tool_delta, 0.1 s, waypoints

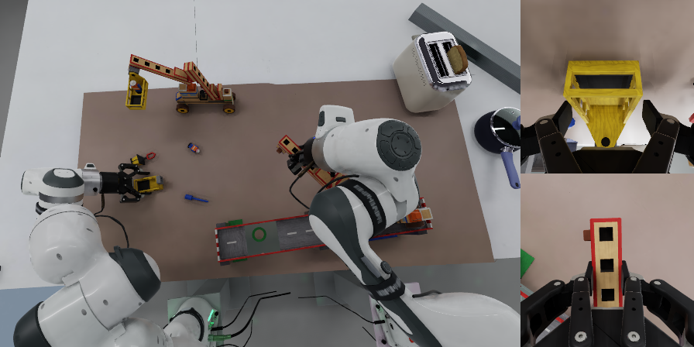R 106 624 203, -25 93 26, 72 -1 70, 32. L -420 912 174, 70 71 12, -17 0 98, 78. Camera 934, 1 97 23, 100 -1 0

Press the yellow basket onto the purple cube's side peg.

R500500499500501500468 L498498499498499499501
